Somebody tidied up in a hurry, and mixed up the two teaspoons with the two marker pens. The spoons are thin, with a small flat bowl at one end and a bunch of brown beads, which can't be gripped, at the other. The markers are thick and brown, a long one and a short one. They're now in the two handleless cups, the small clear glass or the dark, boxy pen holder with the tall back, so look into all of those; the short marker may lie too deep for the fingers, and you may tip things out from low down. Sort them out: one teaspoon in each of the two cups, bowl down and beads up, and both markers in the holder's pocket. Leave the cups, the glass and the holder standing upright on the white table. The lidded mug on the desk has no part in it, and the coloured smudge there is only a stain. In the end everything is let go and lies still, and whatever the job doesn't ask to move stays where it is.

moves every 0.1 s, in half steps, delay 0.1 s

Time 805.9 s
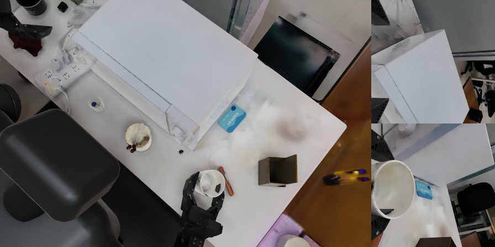C575 R520762280529535589585533459078e501687158 L418695382576560524532499405108e338688302

R500502490493480469490
R501502492493480469490e509492498
R502512493493480469490
R502520493493480469490
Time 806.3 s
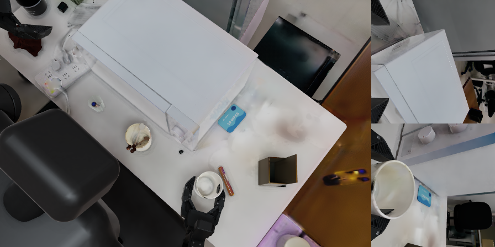C575 R519762278522534591596511473078e504685158 L418695382576560524532499405108e338688302

R505524493496488483490
R504518499
R501510502
R500506500
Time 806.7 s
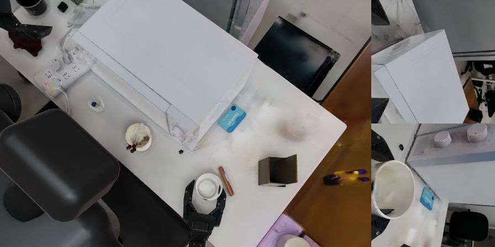C575 R519767277519535592598500480078e504686159 L418695382576560524532499405108e338688302

R500502500500500500531
R500500500500500500531
R500498500500500500526
R502502499500500500512
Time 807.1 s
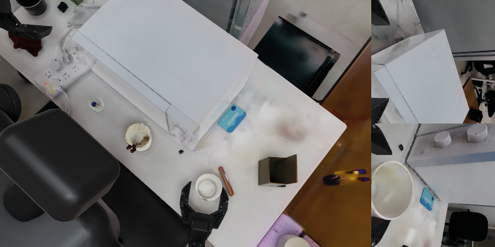C575 R519767278519534592598500480101e504687159 L418695382576560524532499405108e338688302

hold
hold
hold
hold
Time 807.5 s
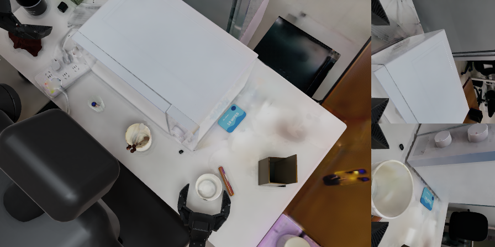C575 R519767278519535592598500480108e505685159 L418695382576560524532499405108e338688302

R494464479
R491426461
R487420456500500500487
R485430460498498501487
R481444477498498501467
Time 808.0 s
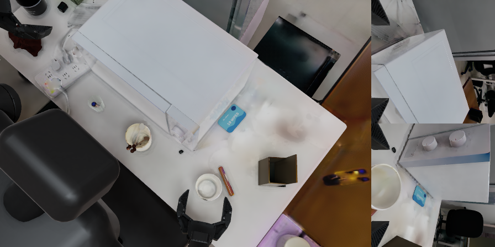C575 R518753271520534592598500479104e512673156 L418695382576560524532499405108e338688302

R476452493498498501473e533452506
R471456503500498503460e526464507
R471458506500498500472
R471458508500498500461
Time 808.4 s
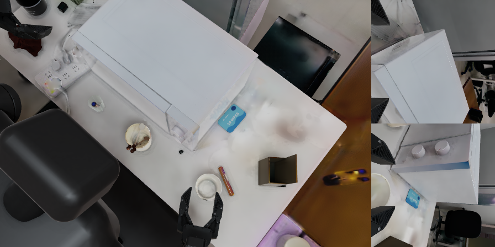C575 R514743270520534592598500479064e520663157 L418695382576560524532499405108e338688302

R471456508498498501472
R481474505500498500482
R490494503500498500493
hold
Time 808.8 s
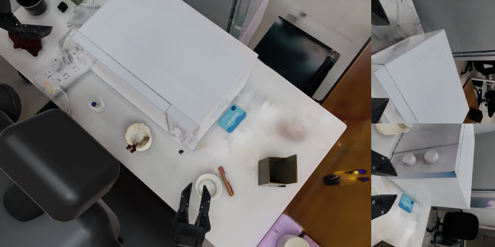C575 R510736271519534592598500480031e526658161 L418695382576560524532499405108e338688302

hold
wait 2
R494500502e499500498
R480500511502492499500e492506494
R462498523502484496500e483516488
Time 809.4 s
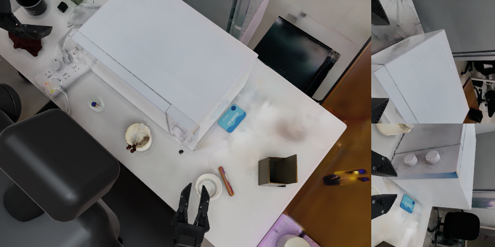C575 R509737272518534592598500481031e525659160 L418695382576560524532499405108e338688302

R450500533502478493500e472524484
R436498545505472493500e465536482
R430500550504468492500e458546483
R425502557502466490500e453554487
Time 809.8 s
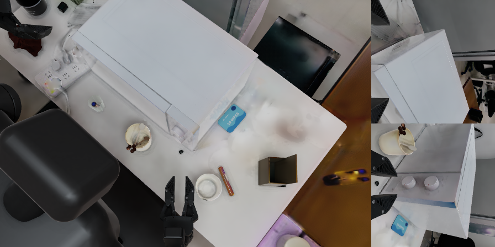C575 R496738278501533594600496501031e519665157 L418695382576560524532499405108e338688302

R426502561501466489500e450564492
R429504561500466490500e450572502
R434502562500468490500e450576512
R443500563497468490500e452580521
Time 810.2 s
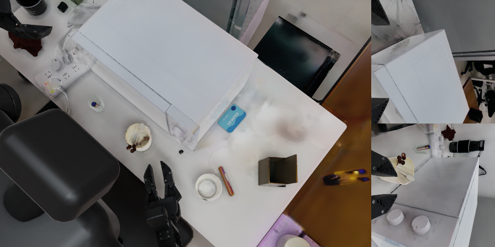C575 R479741289478535591596489527031e509678156 L418695382576560524532499405108e338688302

R451496561495472491500e456580531
R463490559496476493500e462576539
R468486555495478494500e467572545
R477482550496482495500e472564548
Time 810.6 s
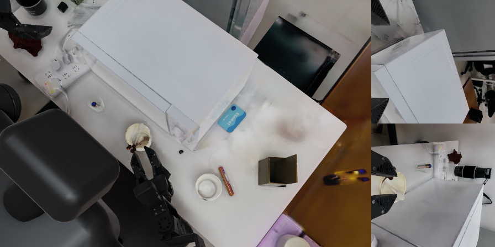C575 R468742300461542582587486548031e500693162 L418695382576560524532499405108e338688302

R481478544497484497500e478554546
R487480534497488497500e485542541
R493480526499492498500e490530532
R494486515e494518518
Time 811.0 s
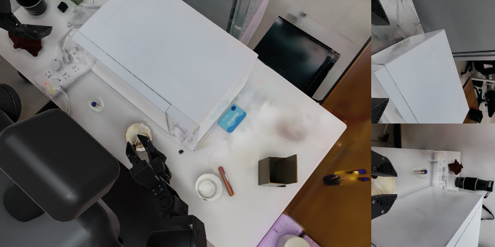C575 R465739307454546576581487558031e496703171 L418695382576560524532499405108e338688302

R499494508e498506507
hold
hold
hold
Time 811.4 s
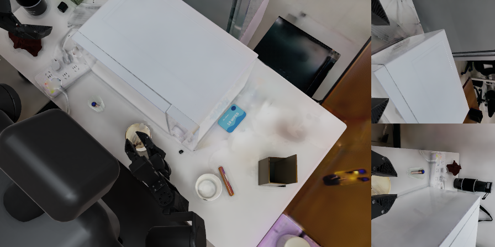C575 R464738308453546575580486558031e495705173 L418695382576560524532499405108e338688302

hold
R497510505e496508508
R485530525497498500500e484526531
R462552552496492501500e468550565
R433560576496486501500e458562594
R406558590494482499500e454562618
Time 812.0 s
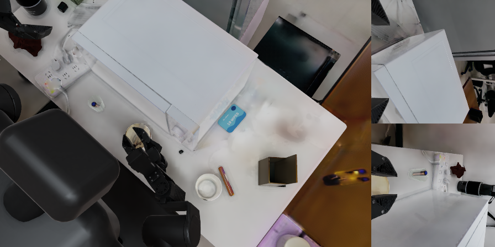C575 R459746315450548572578488562031e491711182 L418695382576560524532499405108e338688302

R386544594496476498500e456552629
R382528586498472494500e462536624
R398514568501476492500e471522604
R432502543501484494500e482510566
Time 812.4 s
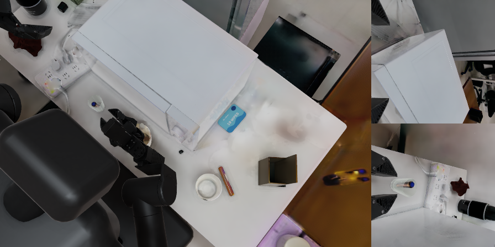C575 R438755332441552562566487574031e482721204 L418695382576560524532499405108e338688302

R473500517500492497500e494504528
R497500505
hold
hold
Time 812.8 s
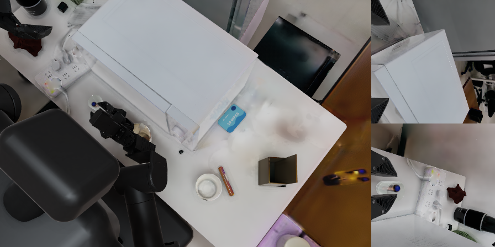C575 R432755336439553559562486577031e480722212 L418695382576560524532499405108e338688302

hold
R494508505
R487516513
R483518517
R484514515e522500521
R484514515e527500524
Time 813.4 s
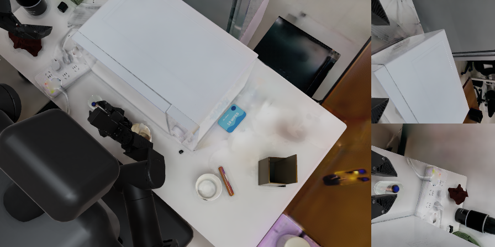C575 R429758338439553559562486577031e480722214 L418695382576560524532499405108e338688302

R487518516
R483518517
R480510516
R489504509500498500476e515498516
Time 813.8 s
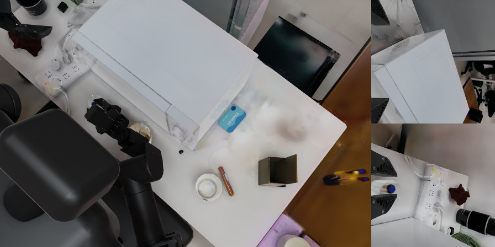C575 R426761341439553558562486577031e482722218 L418695382576560524532499405108e338688302

R495500504502500499476e519498508
R504502502502500499483
R499500498500500500491
R502500499500500500491
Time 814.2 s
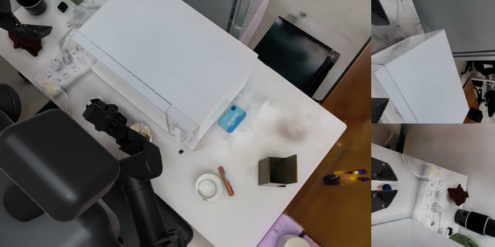C575 R425761342439553559561485578016e484722220 L418695382576560524532499405108e338688302

R502500499500500500491
R500476500
R500450500
R501412502
R503390500e525496524
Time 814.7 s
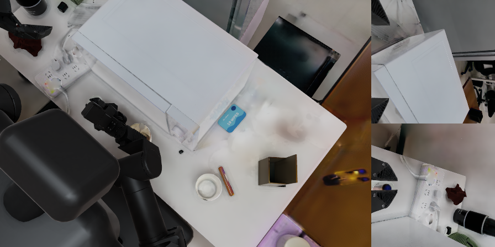C575 R426755341439554558561486578016e485722220 L418695382576560524532499405108e338688302

R530396480e547494503
R561418461
R579438448
R582438448
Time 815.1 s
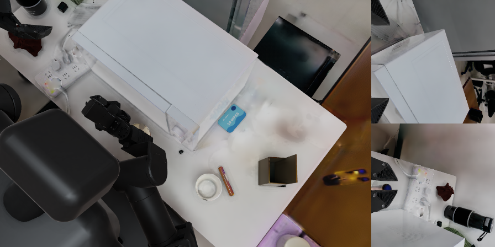C575 R433737335438553558561486578016e493720218 L418695382576560524532499405108e338688302

R583438447
R583440447
R582440446
R584440444
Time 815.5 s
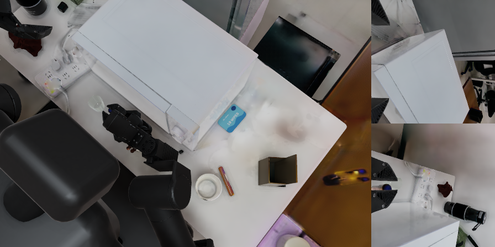C575 R449725324438553558561486578016e502717208 L418695382576560524532499405108e338688302

R585440446
R586442447
R586442447
R586442447
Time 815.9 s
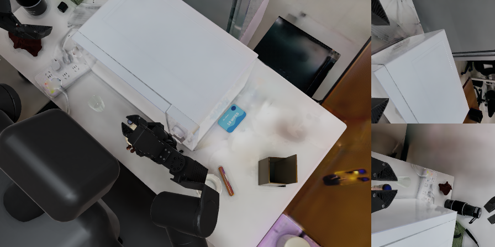C575 R465713312438553557560486578016e508713199 L418695382576560524532499405108e338688302

R586440447
R586440447
R586442447
R587442449
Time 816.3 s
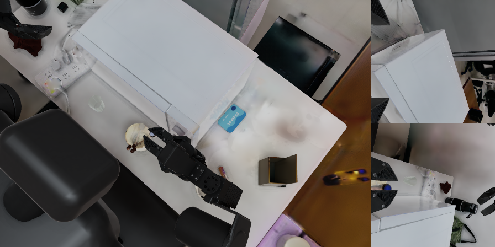C575 R481701301437553557560486579016e511709192 L418695382576560524532499405108e338688302

R554464471
R525488495e509492492
Re506494495
hold
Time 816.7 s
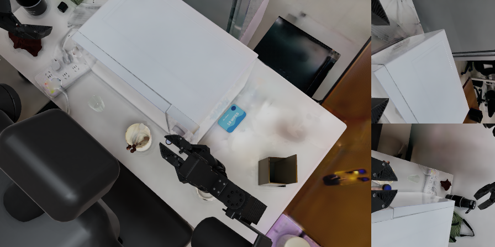C575 R490695295438553558561485578016e512708190 L418695382576560524532499405108e338688302

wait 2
R501500502e500500500
R504498507501504502490e498500501
R507496515504506502490e497502500
R511494522507508505490e496504501
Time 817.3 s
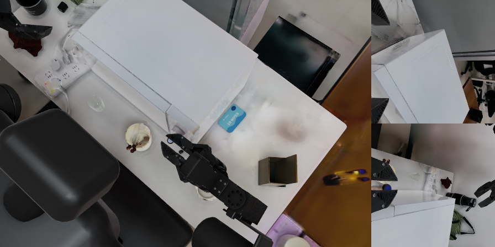C575 R491695297440552560563485576016e512707189 L418695382576560524532499405108e338688302

R514492530508512506490e493506504
R521490535509516505490e493506504
R525488539511520507490e490506503
R530488543510522510490e487508503
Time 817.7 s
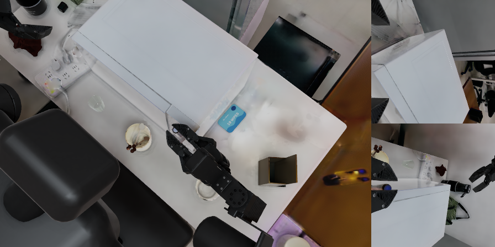C575 R495693303445546570571482568016e511708190 L418695382576560524532499405108e338688302

R537488545512524511490e487508503
R544486547515526511490e485508504
R550486545515528511490e484510503
R557488544513532513490e484510506
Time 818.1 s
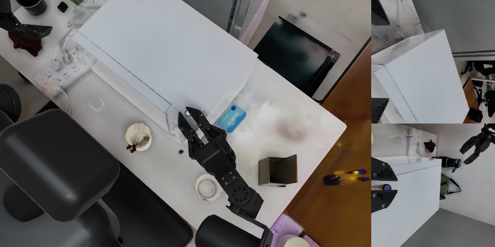C575 R503690313456535583584481552016e509710191 L418695382576560524532499405108e338688302

R563490542511534514490e485510507
R569494537510536515490e482510507
R575498532510538515490e481510505
R580504525510540515490e479510506
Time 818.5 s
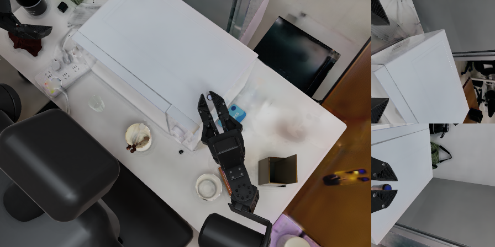C575 R518688322477523595596486526016e506712192 L418695382576560524532499405108e338688302

R583508520508540516490e479510506
R585516513505542519490e481510508
R588520503504544517490e481510508
R586530494502542519490e479510506
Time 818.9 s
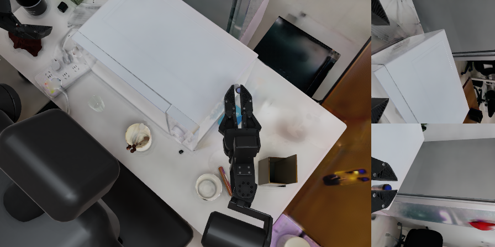C575 R536689325506517598600497494016e502714193 L418695382576560524532499405108e338688302

R584538486501542520490e478510508
R583544478500544518490e478510508
R575548472497542518490e481508508
R566556467495540519490e481508508
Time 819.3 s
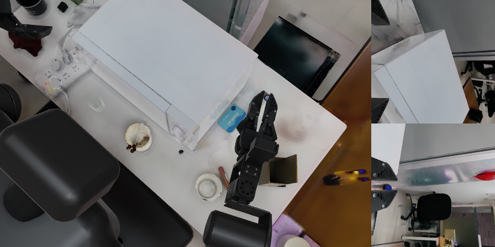C575 R555697322535519592592510462016e497716195 L418695382576560524532499405108e338688302

R561560461492540519490e481508508
R554564453490540519490e481508508
R545564450490538519490e481506508
R538566448490534519490e481506505
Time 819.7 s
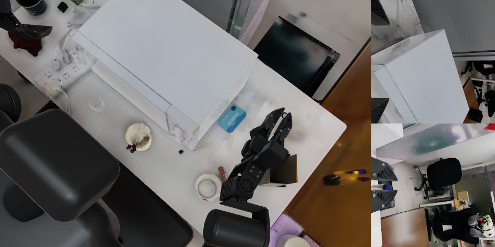C575 R568709312558530576575518436016e493717196 L418695382576560524532499405108e338688302

R529564447488532517490e481506505
R522562445487532516490e481506505
R514560447487528516490e483504504
R506556451489524515490e484504503
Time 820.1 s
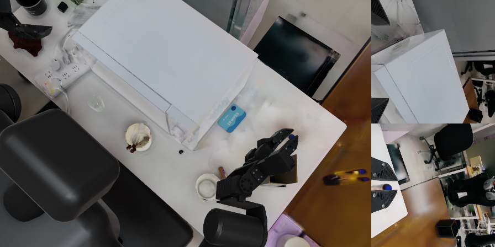C575 R574722301570544556554519418016e490718198 L418695382576560524532499405108e338688302

R503550453490522513490e485504504
R500544456490522513490e488504505
R497538461490518510490e491502505
R496530470492514509490e491502505
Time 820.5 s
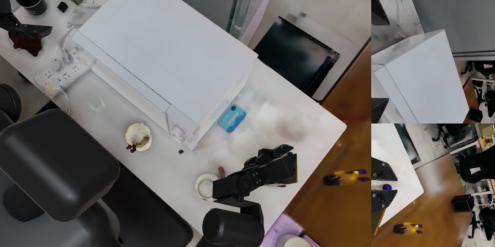C575 R576732290574554540538517409016e487719198 L418695382576560524532499405108e338688302

R494526477494510508490e493502504
R494518484494506505490e495502504
R497512490497504503490e497500503
R497506497e498500501
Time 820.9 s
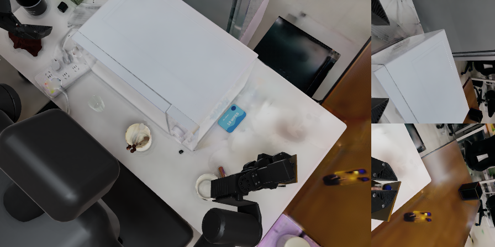C575 R575736286574559533531514406016e486719199 L418695382576560524532499405108e338688302

hold
hold
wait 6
R500512500498504507490
R497524500496510517490
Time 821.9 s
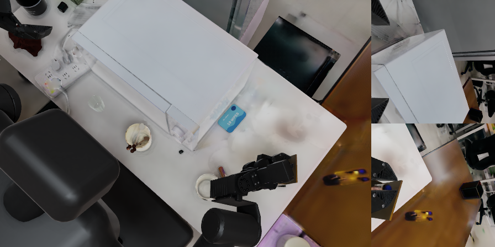C575 R574737285573560532530514405016e486719199 L418695382576560524532499405108e338688302

R500520500496510514490
R503516503499506506490e530492483
R500524500e532488461
R499530496
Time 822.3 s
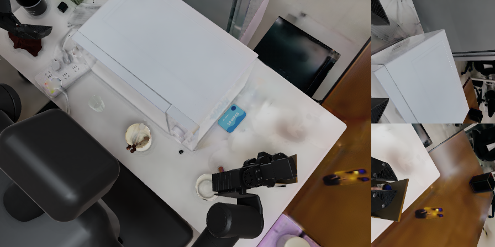C575 R574742286570566527523515404016e488720202 L418695382576560524532499405108e338688302

R494534499
R496532498
R496526498e515492477
R496526498e520490474
